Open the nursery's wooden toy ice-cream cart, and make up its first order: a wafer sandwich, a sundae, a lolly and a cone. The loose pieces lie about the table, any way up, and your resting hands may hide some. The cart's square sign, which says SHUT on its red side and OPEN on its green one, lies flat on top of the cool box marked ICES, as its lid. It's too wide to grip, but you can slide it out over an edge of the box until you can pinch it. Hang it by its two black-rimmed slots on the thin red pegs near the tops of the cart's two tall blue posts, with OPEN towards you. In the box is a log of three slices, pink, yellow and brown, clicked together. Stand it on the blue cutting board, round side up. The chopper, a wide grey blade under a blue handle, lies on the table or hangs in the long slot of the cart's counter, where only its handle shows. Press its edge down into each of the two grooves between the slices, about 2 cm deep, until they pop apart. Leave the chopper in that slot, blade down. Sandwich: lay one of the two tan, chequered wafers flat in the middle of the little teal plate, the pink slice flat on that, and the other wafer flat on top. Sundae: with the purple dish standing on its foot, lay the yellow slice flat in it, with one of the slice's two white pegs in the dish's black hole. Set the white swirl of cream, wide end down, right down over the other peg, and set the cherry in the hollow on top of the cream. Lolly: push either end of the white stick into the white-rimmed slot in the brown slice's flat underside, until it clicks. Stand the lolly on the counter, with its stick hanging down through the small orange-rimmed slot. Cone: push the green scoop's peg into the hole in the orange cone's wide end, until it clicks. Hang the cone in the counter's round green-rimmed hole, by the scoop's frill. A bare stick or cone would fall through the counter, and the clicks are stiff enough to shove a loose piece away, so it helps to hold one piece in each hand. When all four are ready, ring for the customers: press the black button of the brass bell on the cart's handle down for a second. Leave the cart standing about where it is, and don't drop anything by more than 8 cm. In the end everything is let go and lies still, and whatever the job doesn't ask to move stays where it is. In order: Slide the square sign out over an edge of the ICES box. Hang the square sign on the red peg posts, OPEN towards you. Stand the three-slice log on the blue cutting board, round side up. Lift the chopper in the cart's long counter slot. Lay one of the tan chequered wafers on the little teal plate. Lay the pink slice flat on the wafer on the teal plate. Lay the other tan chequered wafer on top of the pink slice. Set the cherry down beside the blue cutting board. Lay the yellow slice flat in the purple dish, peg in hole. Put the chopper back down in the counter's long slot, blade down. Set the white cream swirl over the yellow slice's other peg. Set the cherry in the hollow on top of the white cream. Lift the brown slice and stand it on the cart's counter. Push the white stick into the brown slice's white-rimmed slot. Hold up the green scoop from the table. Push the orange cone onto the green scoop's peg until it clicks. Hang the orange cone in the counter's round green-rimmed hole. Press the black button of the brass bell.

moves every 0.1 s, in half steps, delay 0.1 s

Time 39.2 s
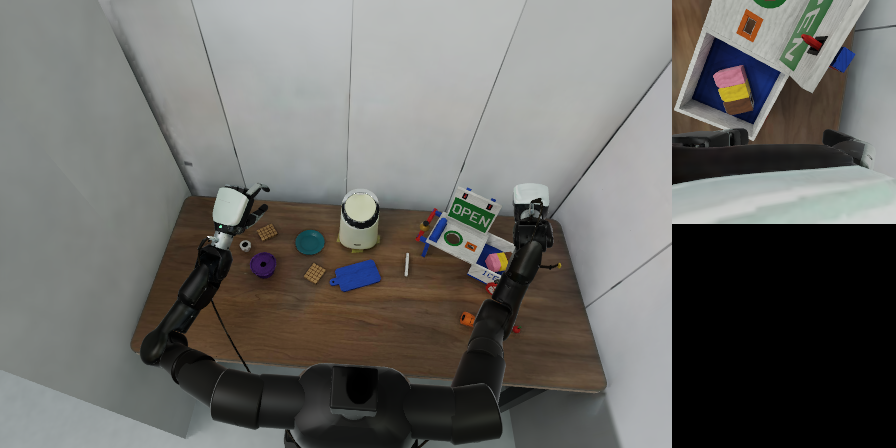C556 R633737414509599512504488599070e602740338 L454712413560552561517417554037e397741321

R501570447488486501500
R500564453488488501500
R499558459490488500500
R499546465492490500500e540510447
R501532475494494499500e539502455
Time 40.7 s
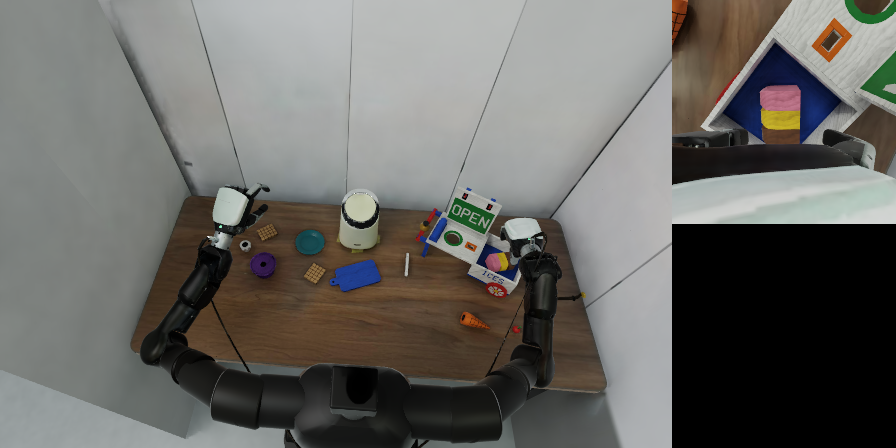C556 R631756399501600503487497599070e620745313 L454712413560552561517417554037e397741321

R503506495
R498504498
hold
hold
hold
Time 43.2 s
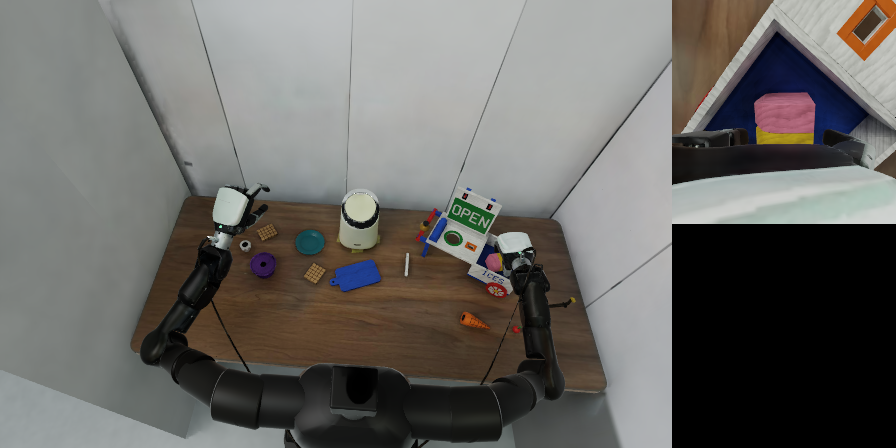C556 R631774399502600502487498599063e623746306 L454712413560552561517417554037e397741321

R500504500500500500460e506494499
R500504498498500500460
R498504498498500500460
R498504498498498500460
hold
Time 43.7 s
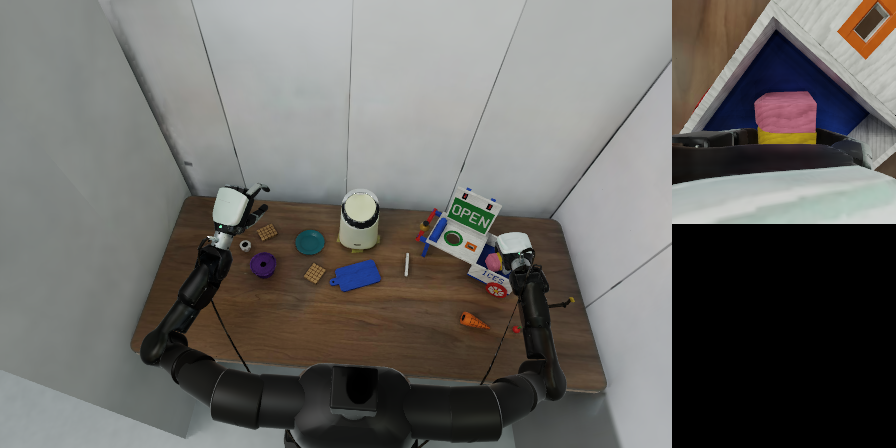C556 R631774399503600503487498599049e624746305 L454712413560552561517417554037e397741321

hold
hold
hold
hold
hold
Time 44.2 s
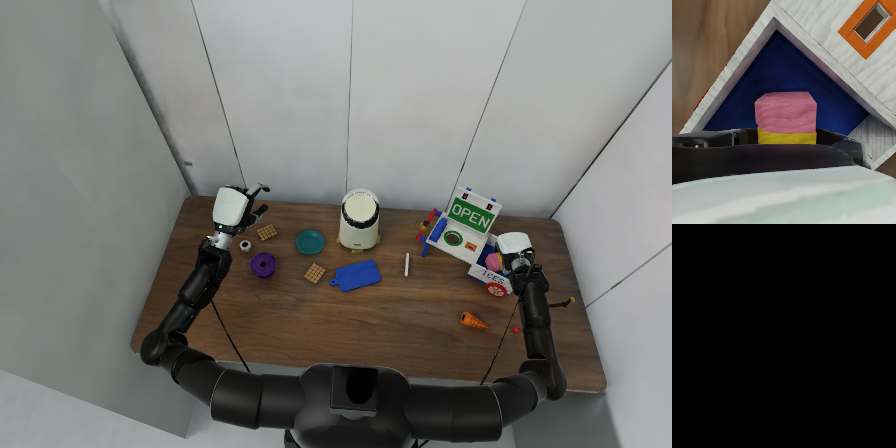C556 R631774399503600502487498599049e624745305 L454712413560552561517417554037e397741321

hold
hold
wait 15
R498468502
R497436505502500500490
R496416509
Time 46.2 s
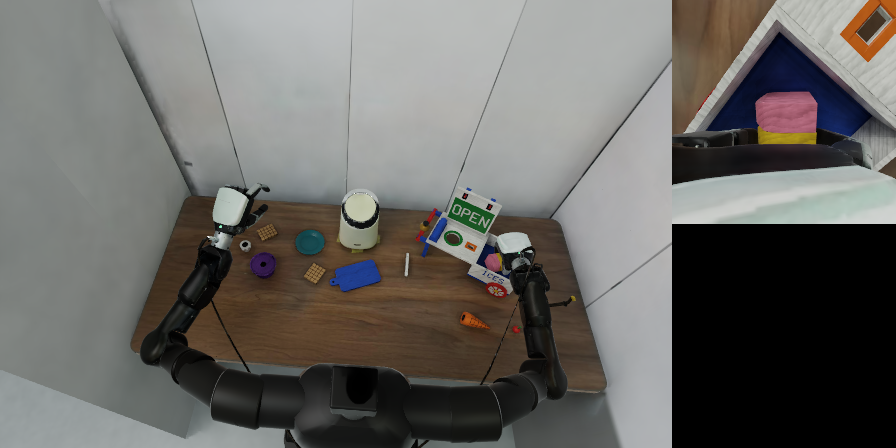C556 R631774398502600499486501599049e624744306 L454712413560552561517417554037e397741321

R501406512508500498490
R481404508505494503490
R459412499500488508490
R441432494494482511490
R435446491492478512490e519454514
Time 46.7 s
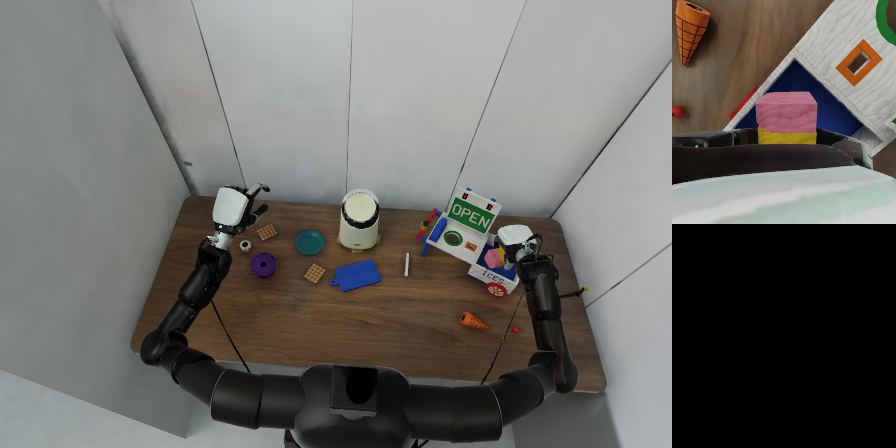C556 R625761395496600493481507598049e628738308 L454712413560552561517417554037e397741321

R443456494494482511490e521454510
R449460490494484509490
R442462488490482512490
R443464490492484512490
R441462492494482511490e513452514
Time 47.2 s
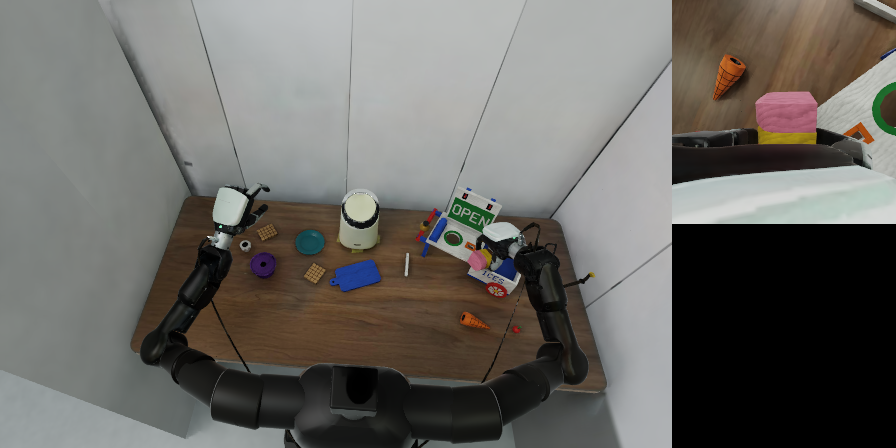C556 R610755390486597479464514592049e630730311 L454712413560552561517417554037e397741321

R434462489493480514490e515446515
R449464492493484508490
R447466493492486510490
R434464489491482514490
R439466493493484514490e503458522
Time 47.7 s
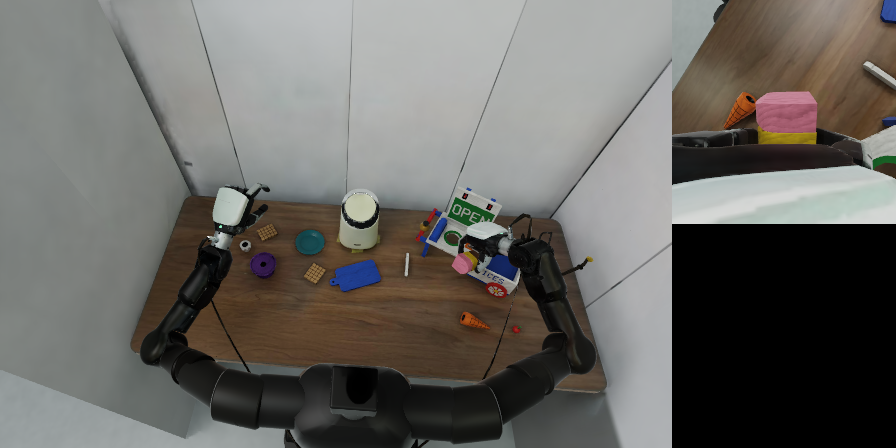C556 R597750385480592466448520583049e632723315 L454712413560552561517417554037e397741321

R437468493493484514490e503454522
R441470490490484512490
R445468493492484512490
R439468493492484512490e490470531
R428470491491480514490e487468534
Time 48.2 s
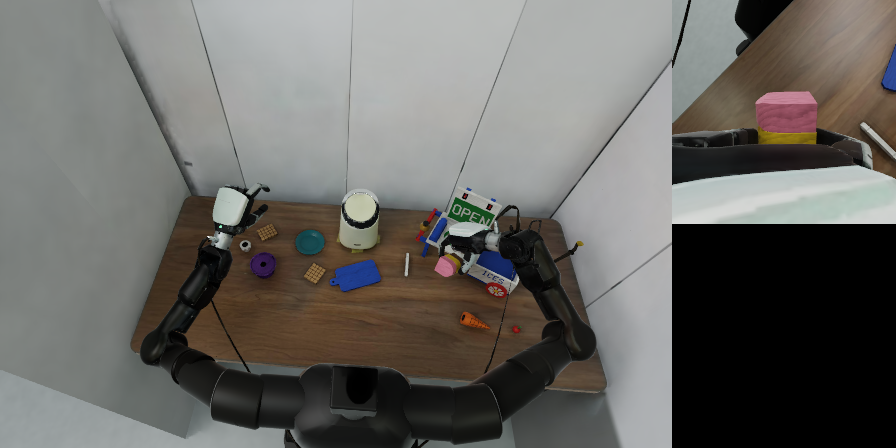C556 R582745381474584452434521572049e630718321 L454712413560552561517417554037e397741321

R435472491492482512490
R435470491493482514490
R428468487489480517490
R434472487491480514490e481472535
R432472490490482512490e483464534
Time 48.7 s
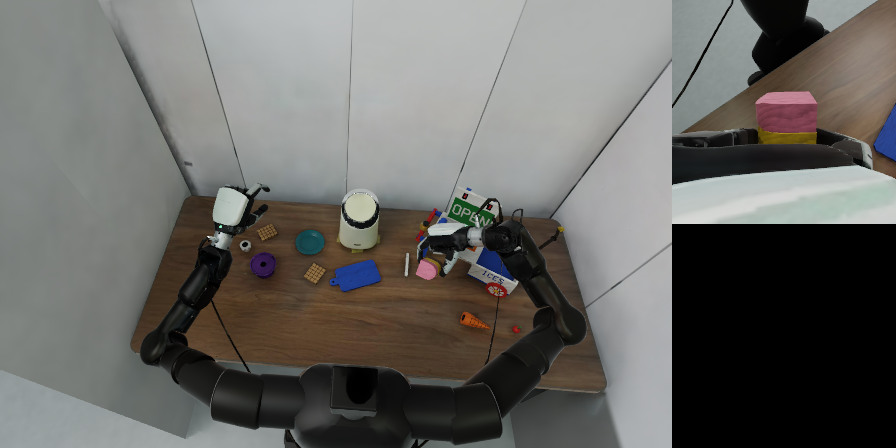C556 R566741376473574438421520558049e626715328 L454712413560552561517417554037e397741321

R433472492492484510490
R427468491492484512490
R418468491491490508490
R417470493492496502490e468460542
R416468491493496497490e468448542
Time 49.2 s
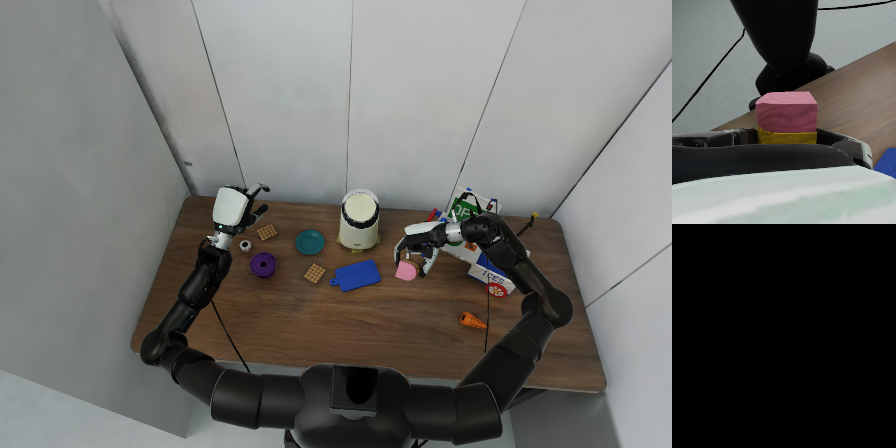C556 R551737373474564427414519547049e620711336 L454712413560552561517417554037e397741321

R446474495
R463478508505508487490
R469482519510522478490
R478484521513528473490e487420515
R488482519515526472490e488412511
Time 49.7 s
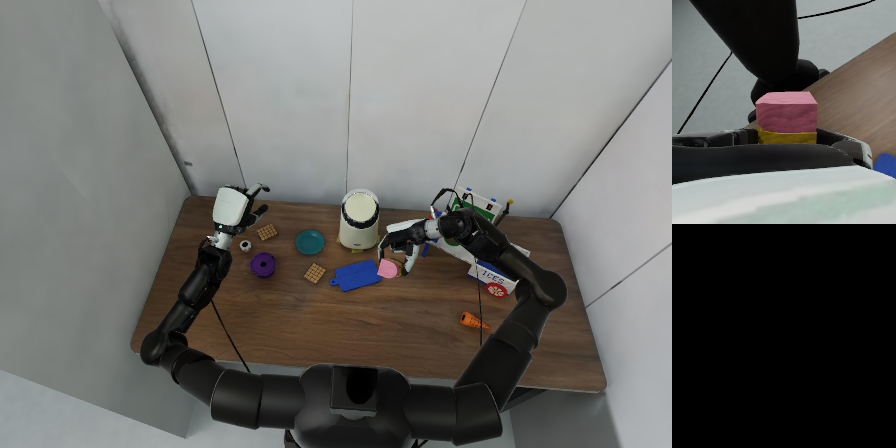C556 R540735373475565428421530554049e615700342 L454712413560552561517417554037e397741321

R502484520516524470490
R507486525518526470490
R514488528521526465490e429284482
R517490533523528462490
R519492539528530457490
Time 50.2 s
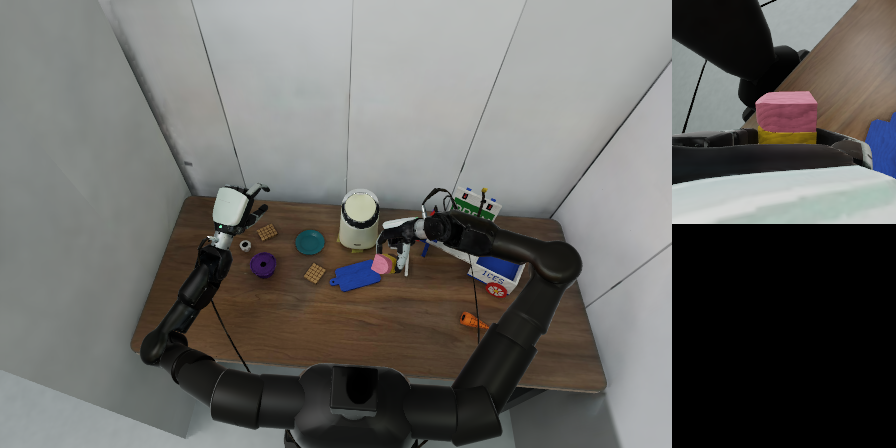C556 R539735376474573437440539570049e607672343 L454712413560552561517417554037e397741321

R515494542532530456490e337328482
R507500543536526456490
R501504543538518457490
R484516538539508463490
R468526533538502467490e327484502
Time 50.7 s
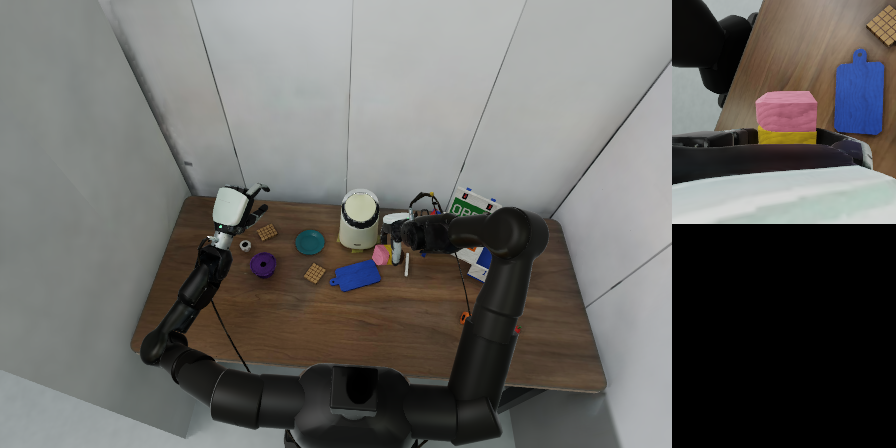C556 R538738385483590460470534589049e575645342 L454712413560552561517417554037e397741321

R461540527535494472490e342514509
R452548523532488479490
R462538512522488487490
R465534507518488490490e421532505
R469530509519490492490e425532502
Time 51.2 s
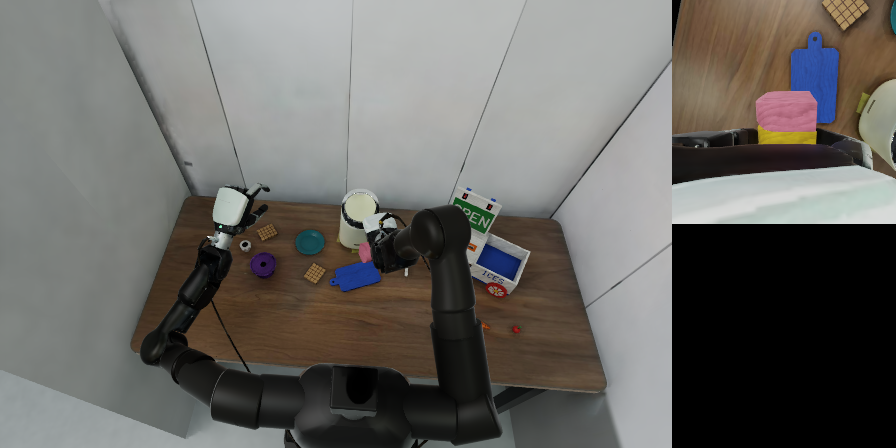C556 R530747392498599484471514595049e546648345 L454712413560552561517417554037e397741321

R465526509517486494490
R466522505514486497490
R478514503510492498490e461520498
R484512503508494498490e462516494
R484508503507492496490
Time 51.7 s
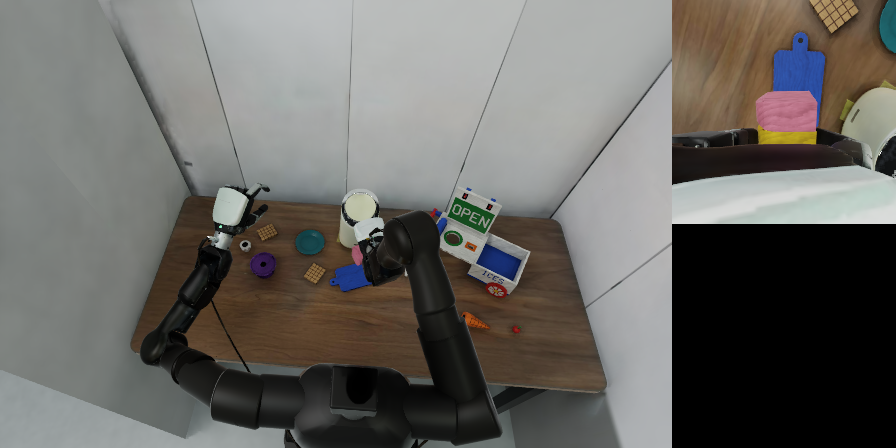C556 R525753394501600495466505594049e535655346 L454712413560552561517417554038e397741321

R483506506508492498490
R482506504508494498490
R482506504508494498490
R484508503508494498490
R488504502506496499490
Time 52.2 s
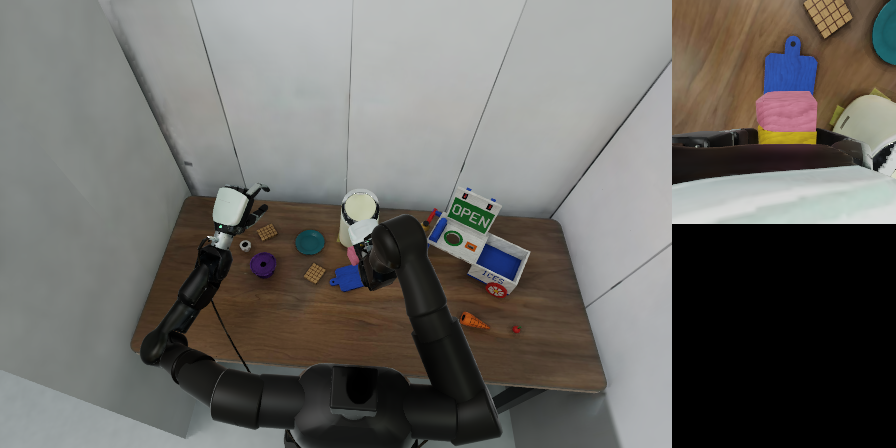C556 R521755395502600501462500592049e530659346 L454712413560552561517417554038e397741321

R494500501
R496496501
R498494500
R498496500
R498496500
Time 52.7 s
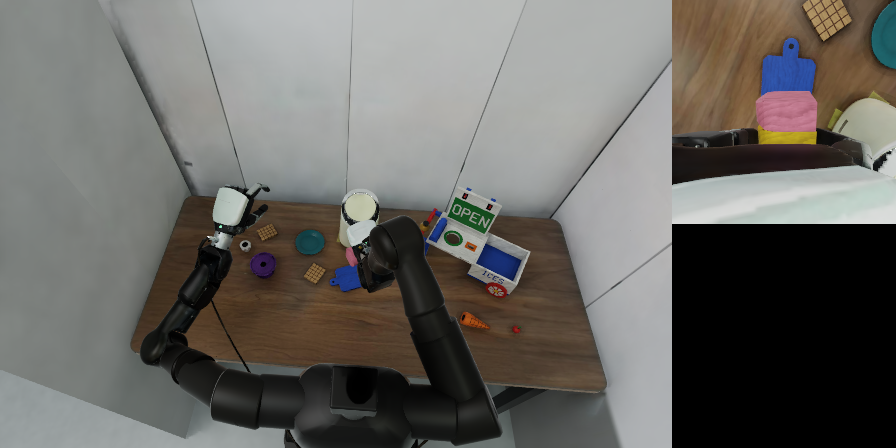C556 R520756395502600501461499592049e530660346 L454712413560552561517417554038e397741321

R498496498
hold
hold
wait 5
R493488487495488505490
R486478474490476508490
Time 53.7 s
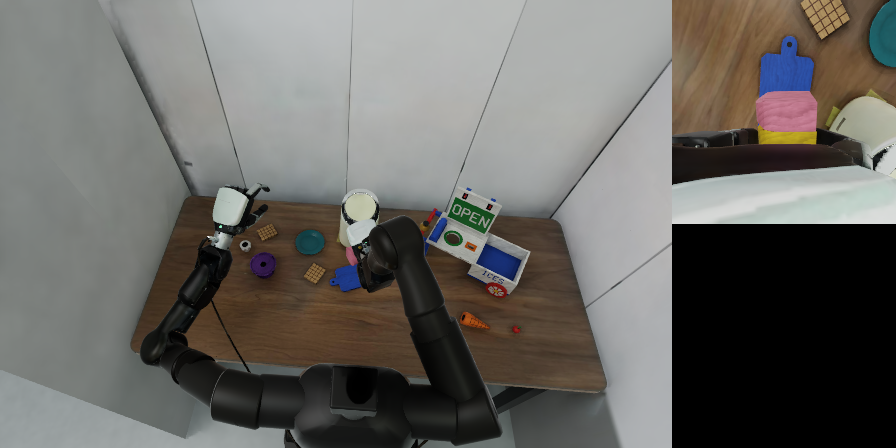C556 R520756395503600502459499591049e530659346 L454712413560552561517417554038e397741321

R482468465486470511490
R481462461484468514490
R481462459484468514490e580456499
R486462462484468514490e593464503
R482462465485468515490
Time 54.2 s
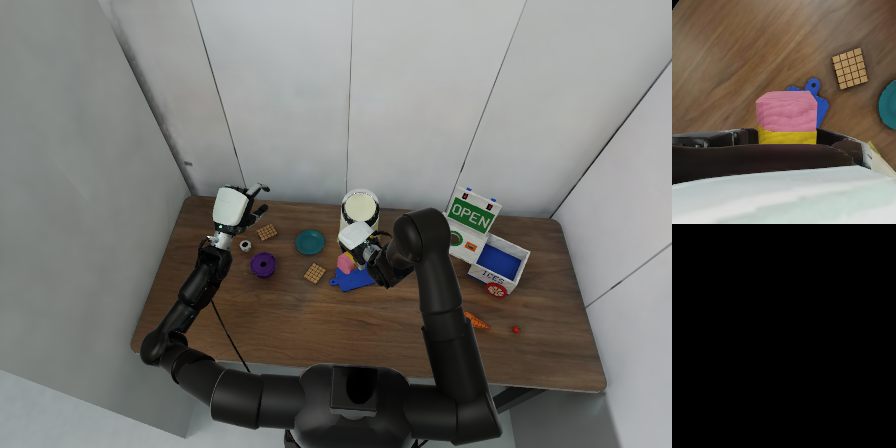C556 R514749386496599491434504575049e541651345 L454712413560552561517417554038e397741321

R480464465483468516490
R480468463483468516490e589488504
R480466465485468515490e597498506
R478462466483468518490
R478466462481466516490
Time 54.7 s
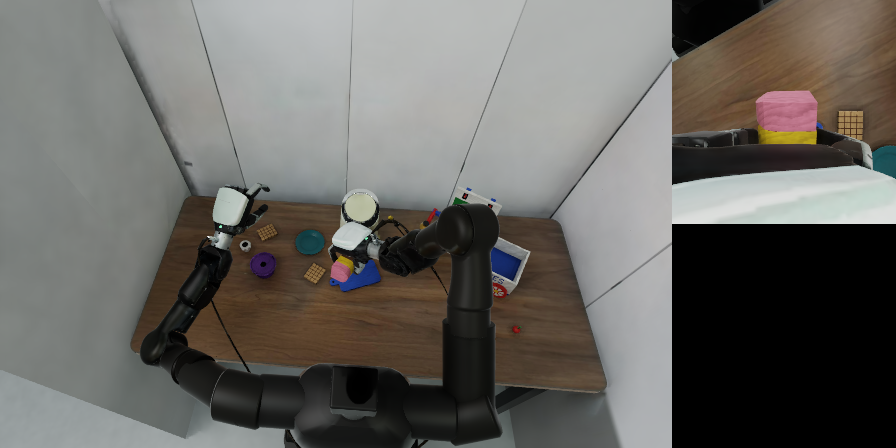C556 R509740376491597476414504550049e560646345 L454712413560552561517417554038e397741321

R478466464483466514490e569518508
R478466466484466514490e572526511
R476464466485466517490
R474464467485466517490
R476466464484464514490e539540518
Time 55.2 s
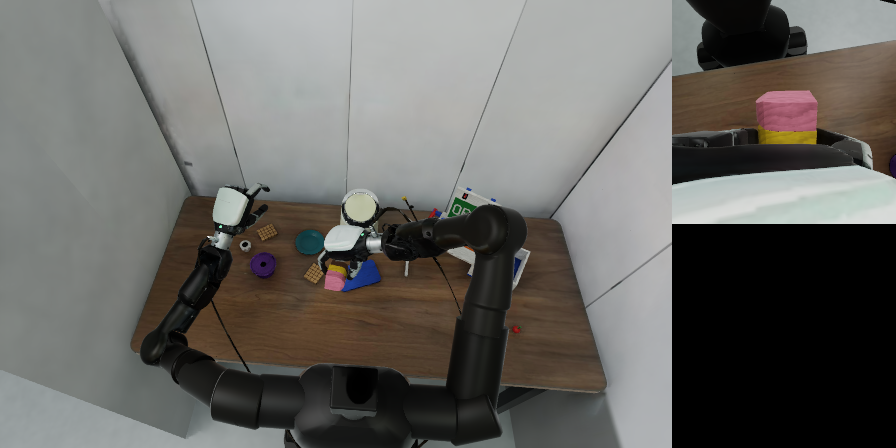C556 R503733367490591460402499521049e573651347 L454712413560552561517417554038e397741321

R476466464484464514490e551560526
R473462467486464519490
R471460469489466523490
R466452473490470531490
R460446476495470536490e527724541
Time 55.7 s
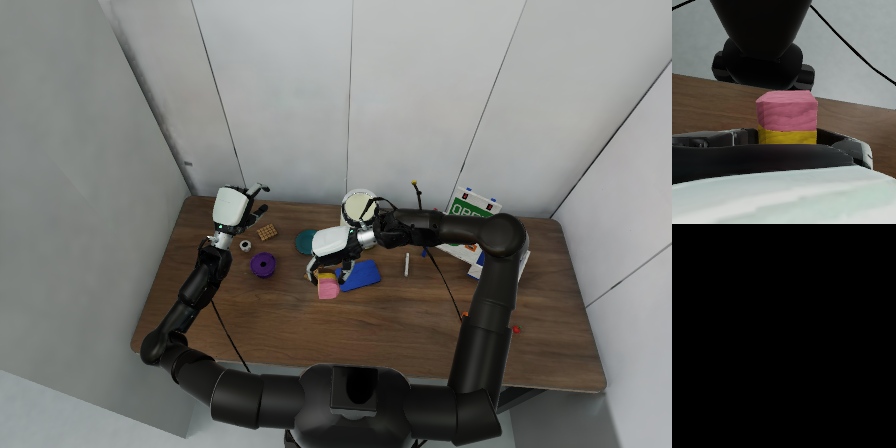C556 R497725358496586449401491491049e584669354 L454712413560552561517417554038e397741321

R461444492505480542490e514684526
R461442508514492548490
R475448528518510545490
R491468537521520532490e527568490
R500482539521524524490e528560488
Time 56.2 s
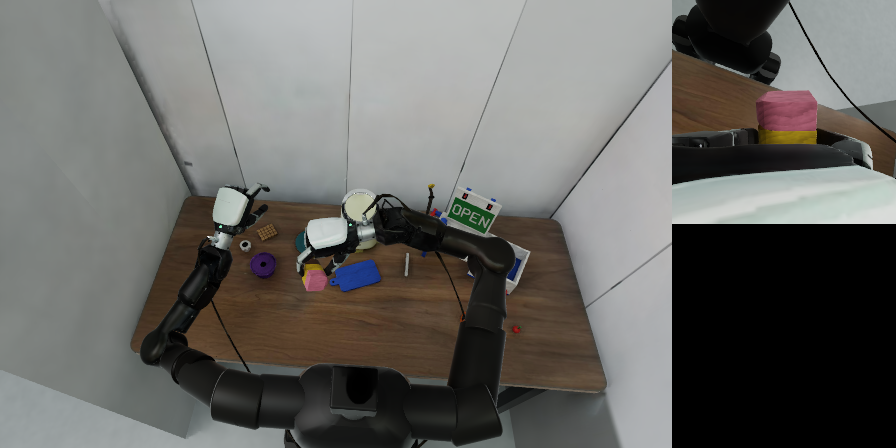C556 R490715361474588460408465483049e589696358 L454712413560552561517417554038e397741321

R500484537520526524490
R504496536521528520490
R506496538520528518490
R508502537518530517490
R508508537518532517490
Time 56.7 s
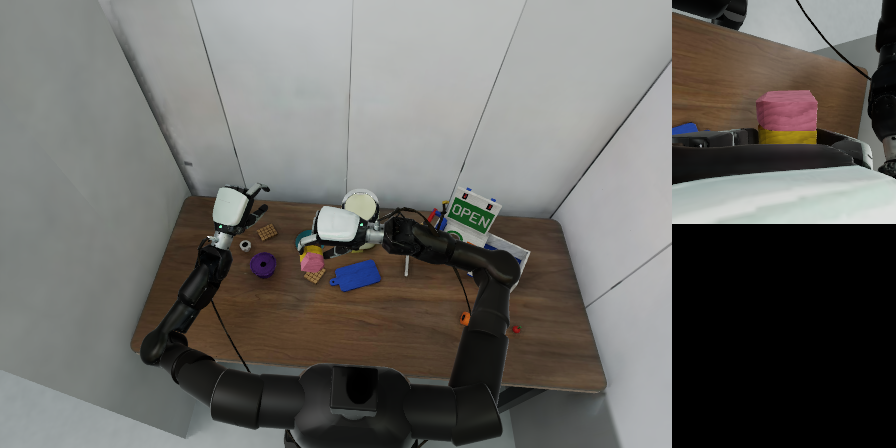C556 R489711372452587487413451496049e594706355 L454712413560552561517417554038e397741321

R509518535517532513490
R509528531512532510490
R513542530509536504490
R517550531507538503490
R521564524500536498490e484582481
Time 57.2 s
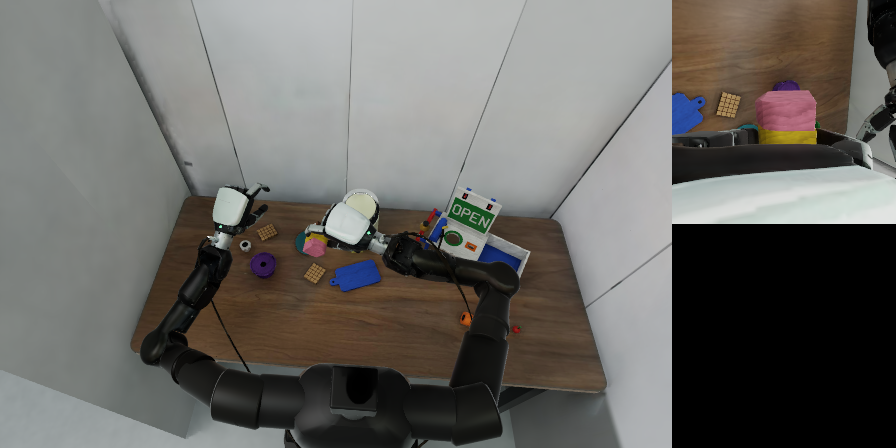C556 R492715383445582517419443515049e596716352 L454712413560552561517417554038e397741321

R525570523495538495490e467626468
R526576517489534494490
R525574511485530495490
R520560506487522495490e465586462
R519556504485522495490e466572466
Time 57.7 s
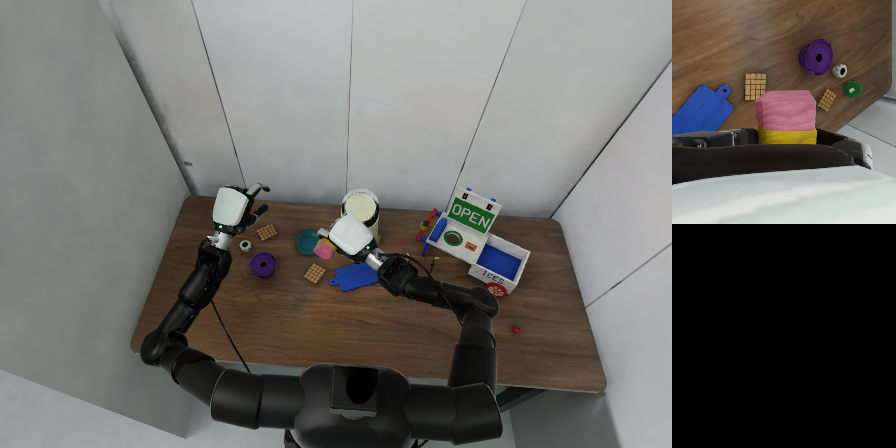C556 R499732389459587529423450541049e590737346 L454712413560552561517417554038e397741321

R523564503484522493490
R521562502486520491490
R524564505485520489490e471548469
R526570507483522487490e467550468
R524564505484520491490
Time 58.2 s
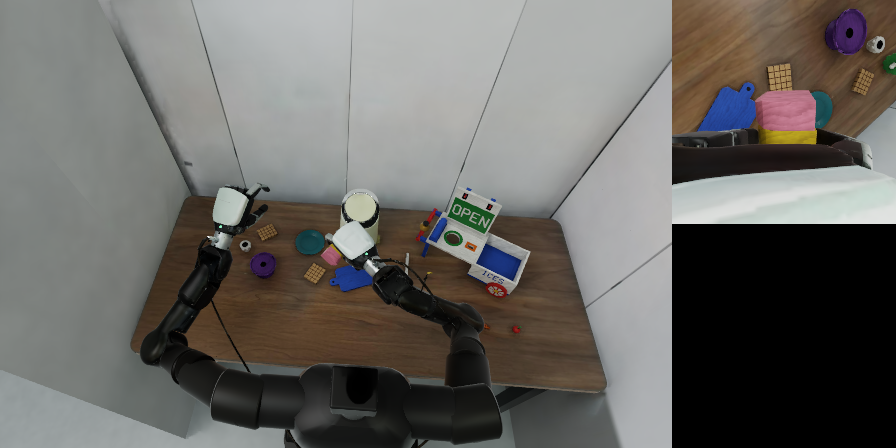C556 R505744391471592526429461558049e583749340 L454712413560552561517417554038e397741321

R524568505481522490490
R528572506483524487490
R521562504485520489490e460542466
R521564504483520489490e455546461
R525574503481522488490
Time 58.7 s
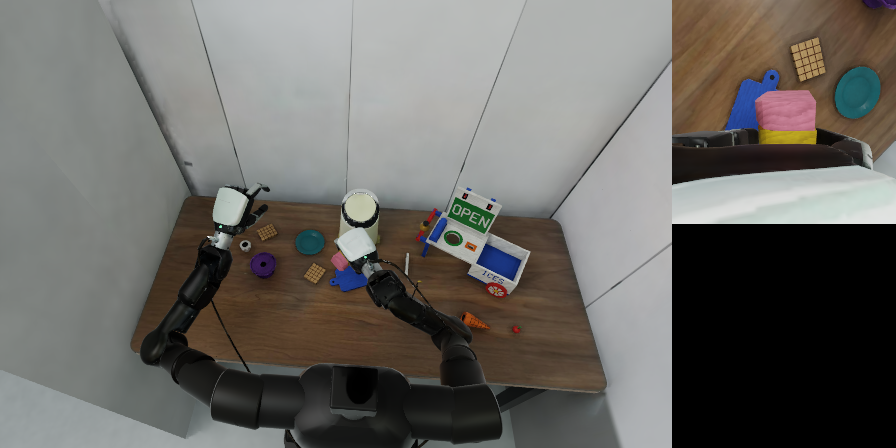C556 R511758393484597519438475575049e577757334 L454712413560552561517417554038e397741321

R525566503483520489490
R523560503485518489490e460530468
R521554504487518488490e454532465
R514552499486516493490
R514546497489512494490
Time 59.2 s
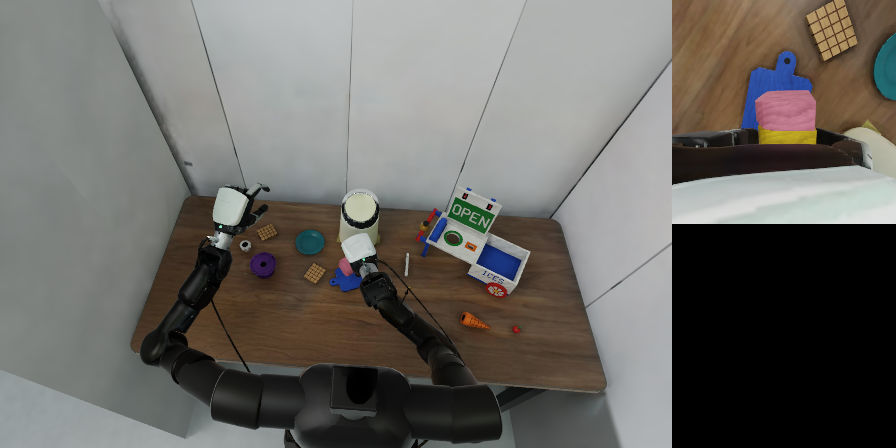C556 R516771394495599511450488586049e568764328 L454712413560552561517417554038e397741321

R512532499491510494490e466518475
R513524501493508495490e459520472
R506522499493506497490
R508522498495506497490
R508518500497506495490e469512480
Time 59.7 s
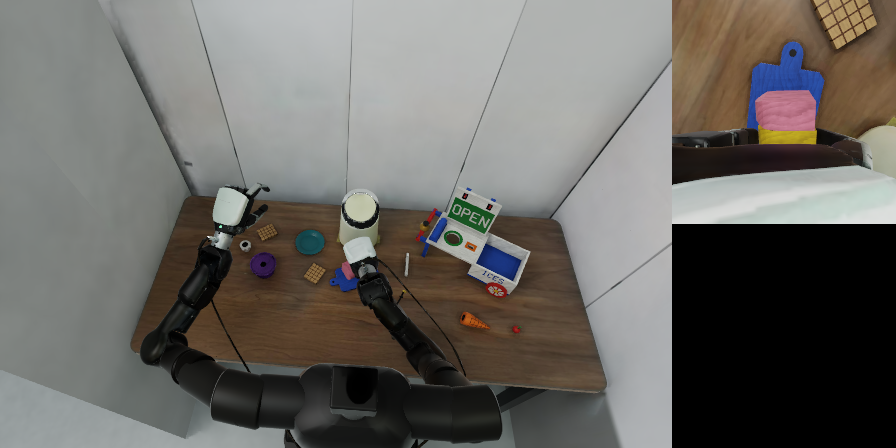C556 R518777395499600505456495590049e561767323 L454712413560552561517417554038e397741321

R508518500497506495490e464512477
R503520497494506499490
R504518499495504497490
R506510501
R504506499e490504492
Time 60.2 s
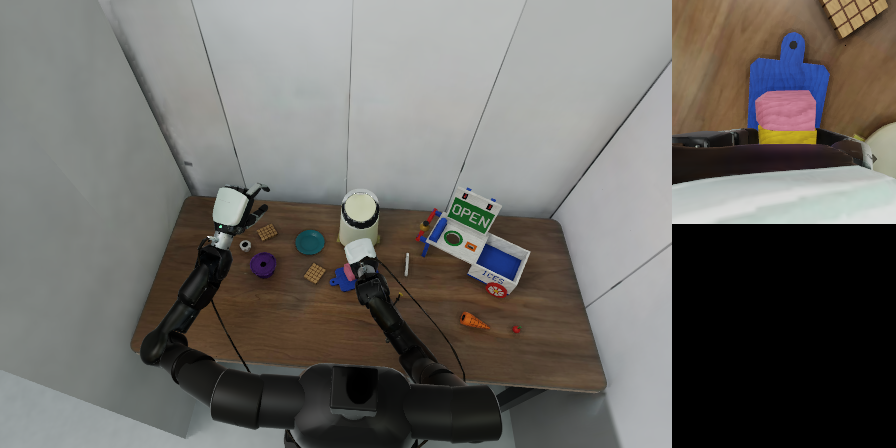C556 R520780395501600502460499592049e557769321 L454712413560552561517417554038e397741321

Re490504492
hold
hold
hold
hold
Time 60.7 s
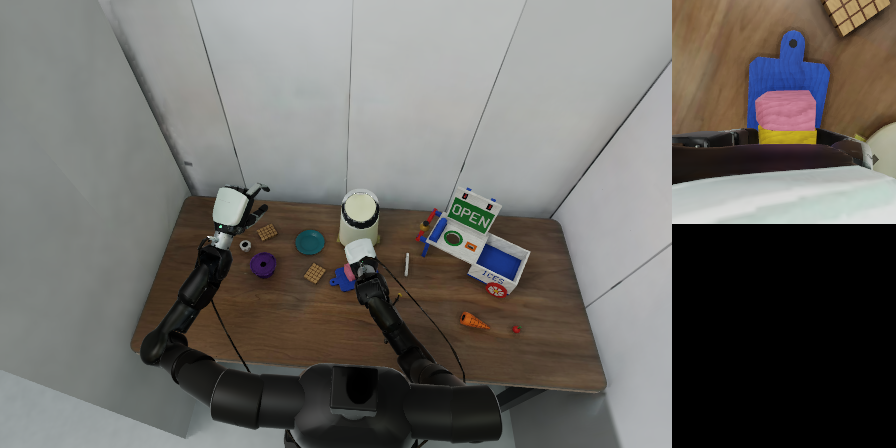C556 R520781395502600502460499592049e556769320 L454712413560552561517417554038e397741321

hold
hold
hold
R502504502500504500490
R502510502502506500490
R500510502
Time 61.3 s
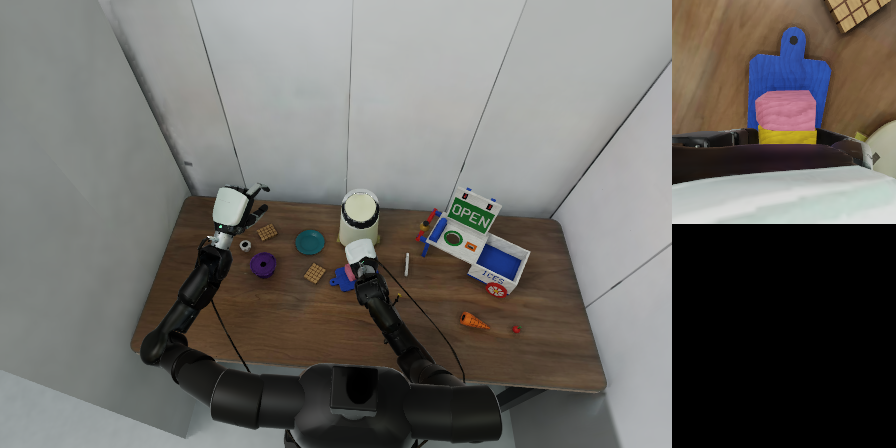C556 R520781395503600503461499592049e555769319 L454712413560552561517417554038e397741321

R500516498
R500516500e485506485
R500512498e483506487
R497508497498502500524
R500504498498502500524
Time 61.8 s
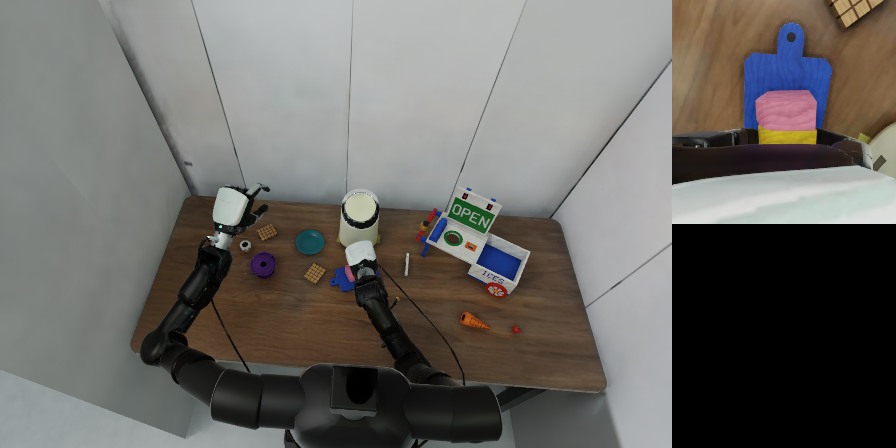C556 R520784396503600503462498593049e553770317 L454712413560552561517417554038e397741321

R500502500498500500518
R500502500498500500506
hold
hold
hold
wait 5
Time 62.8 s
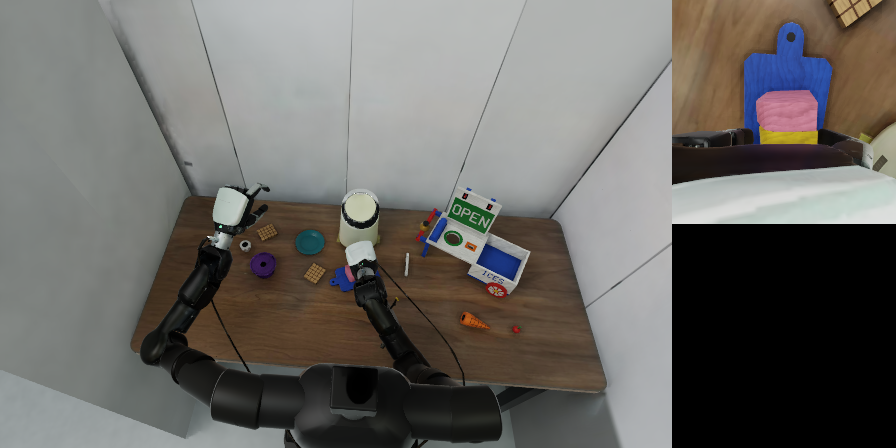C556 R520784396503600503463499593060e553770317 L454712413560552561517417554038e397741321

R500468500
R498438500502500500500
R499426504514488497509
R497434503523476495509
R503456495525470493513
R509470492525470491511
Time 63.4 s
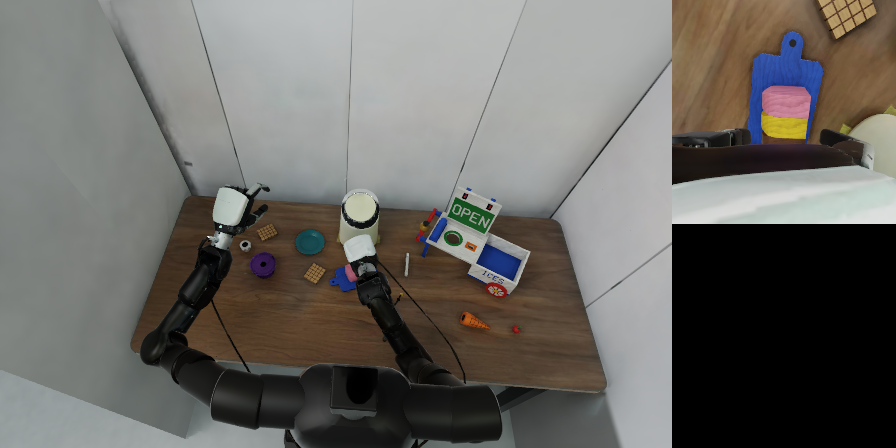C556 R520772395504599510454493588067e556769320 L454712413560552561517417554038e397741321

R510478490524470489510
R508478490524468489507
R508480490524468489506
R510482492524470489505
R510488492522470489506
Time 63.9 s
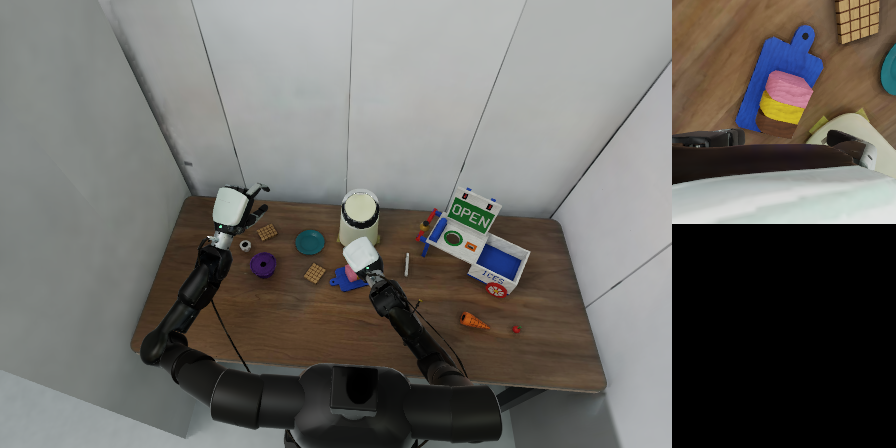C556 R521767394507595531431482570077e571769319 L454712413560552561517417554038e397741321

R508490490522470489505
R510496492522470489505e588476500
R508502490522468489500e591470503
R513506493524470487511
R512506498524470487511
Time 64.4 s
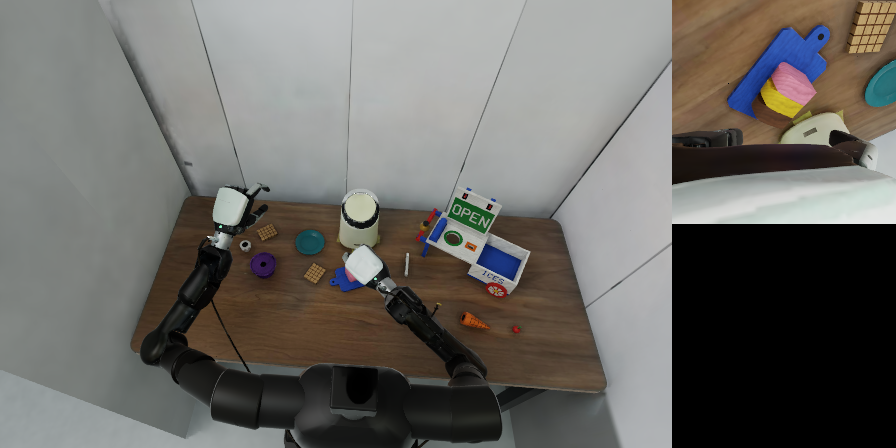C556 R522765392502586550414476545083e588766317 L454712413560552561517417554038e397741321

R511510496524470487507
R511514496522470487500e566462502
R511518494522470487500e561460507
R512518498524472487500
R510522498524472489500
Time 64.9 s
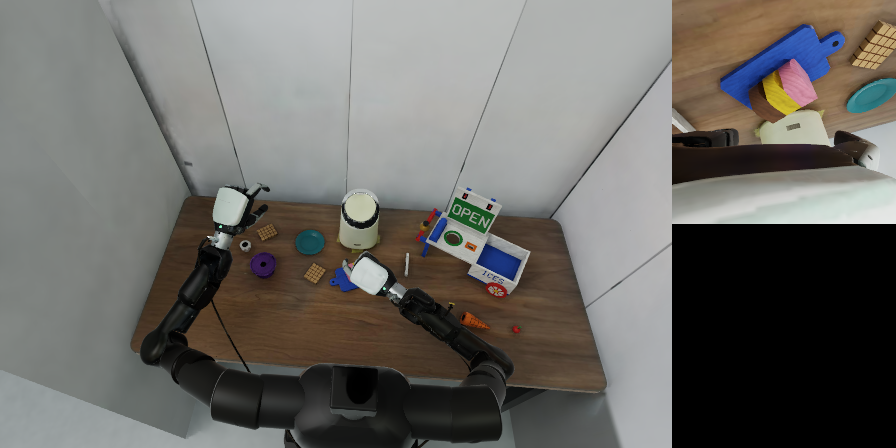C556 R523766391493575566404477516088e602759317 L454712413560552561517417554038e397741321

R510526498522470489500
R512532498522470489500
R512534498522470489500
R509538496522472489500
R508538498520474490500
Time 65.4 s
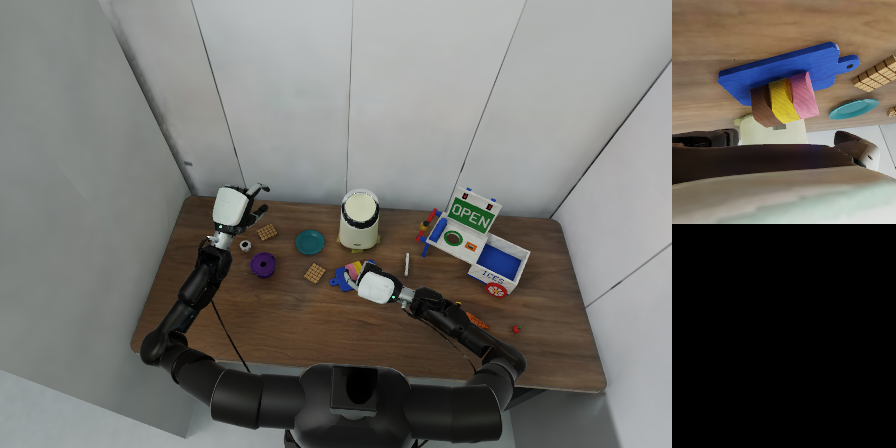C556 R524772390479561577402485486088e607755318 L454712413560552561517417554038e397741321

R506528501513482493500
R504520501511486494500
R500516498513484495500
R497516497513484495500
R498518498511486496500
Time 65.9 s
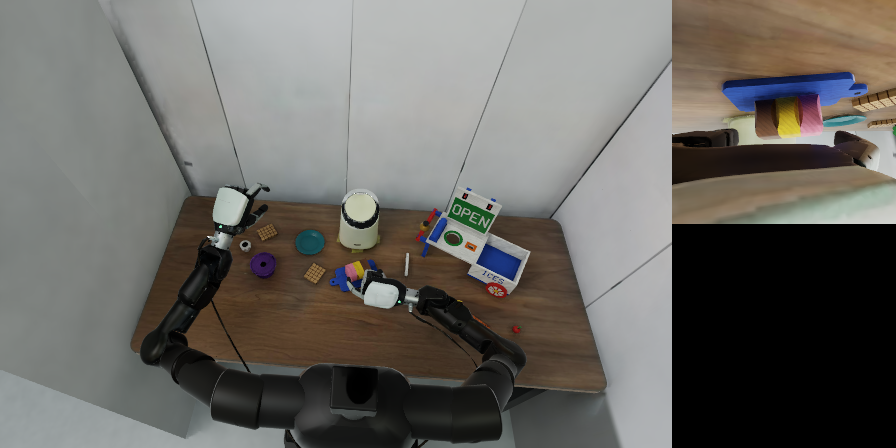C556 R525778389471553579405493470088e607753320 L454712413560552561517417554038e397741321

R496510499508490498500
R495508497508490498500
R497510497509488496500
R497512497509488496500
R498508498506492499500
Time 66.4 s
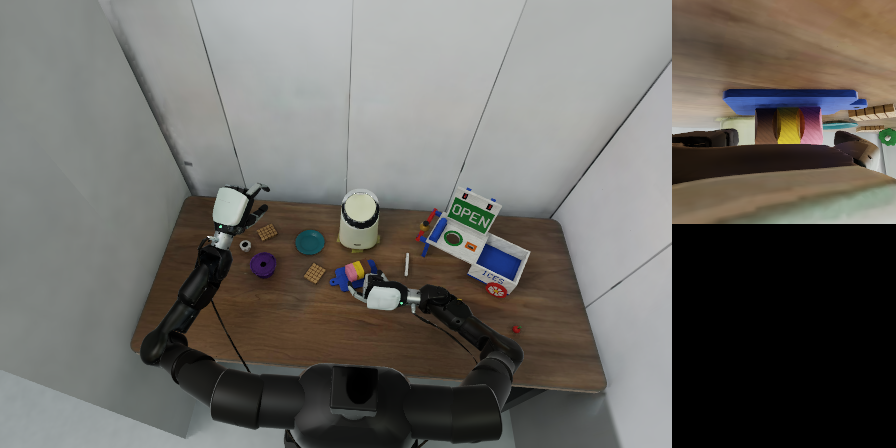C556 R525781389465549580408498461088e606753322 L454712413560552561517417554038e397741321

R496502499
R495500497
R495498497
R495498497
R497498497
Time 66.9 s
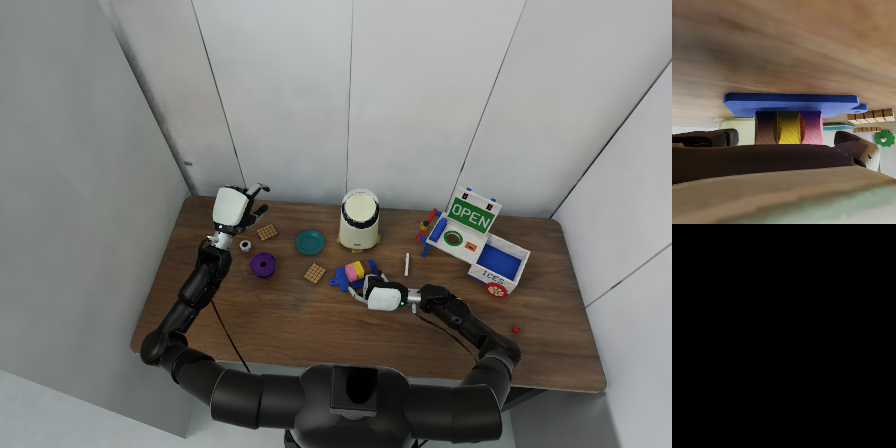C556 R525782389464548580409498459088e605753322 L454712413560552561517417554038e397741321

hold
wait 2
R494506511502502500500
R490510521
R489510523500504500500
R490508521
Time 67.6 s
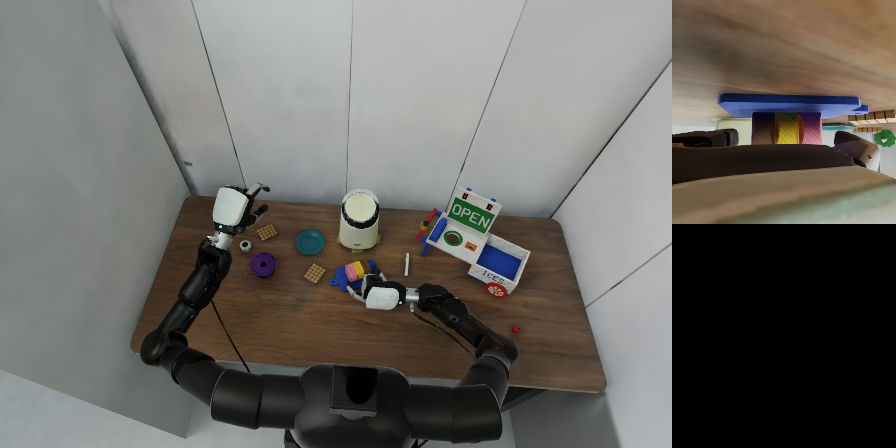C556 R524783391464547581409499460088e603753324 L454712413560552561517417554039e397741321

R493506516
R495506515
R495506513
R495506515
R493506514
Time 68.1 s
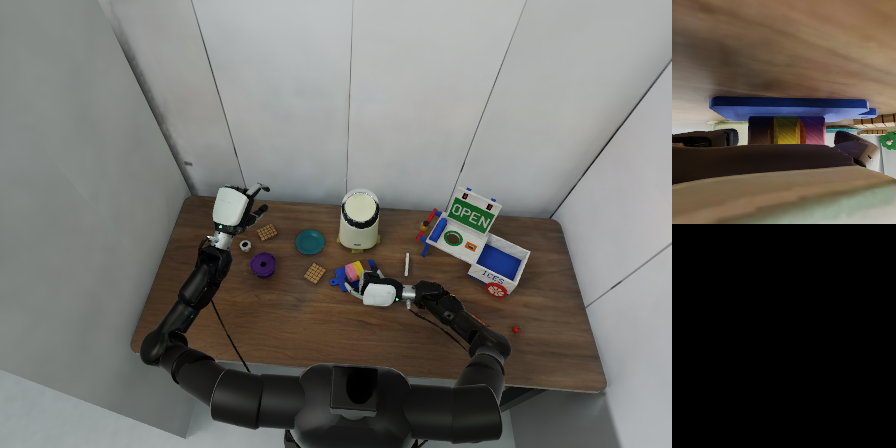C556 R523785394465547581408499460088e600754326 L454712413560552561517417554039e397741321

R496504511e486508501
R497502507500502500460e491508496
R501498504498504500460
R502502502498502500460
R502504502498502500460
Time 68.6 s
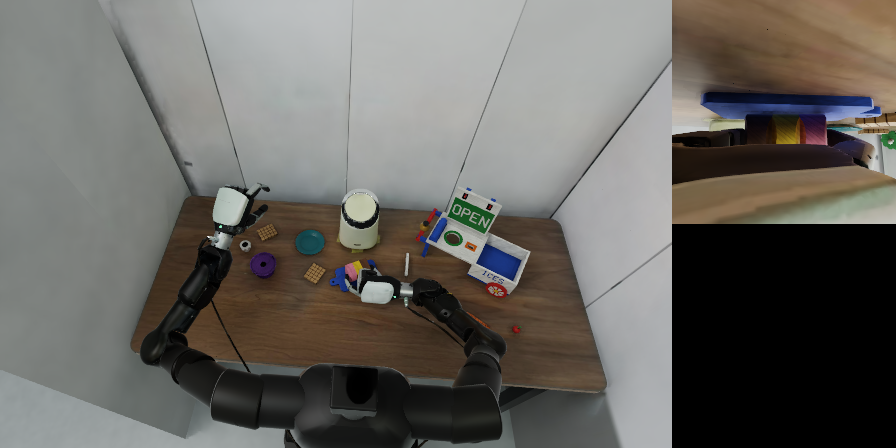C556 R521784396465546581408500460071e597755327 L454712413560552561517417554039e397741321

R502502502498502500460
R502500502500502500460
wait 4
R502474502498502498490
R504446501494504499490
R504446499485508505490
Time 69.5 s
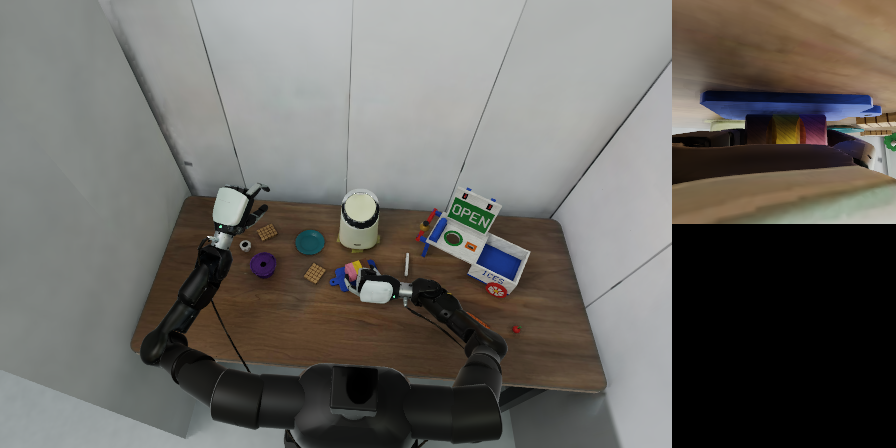C556 R521784396467549581407500462071e598755326 L454712413560552561517417554039e397741321

R502456500477514509490
R498470498471516508490
R495474497469516509490
R496472499469518509490
R498474498469518509490
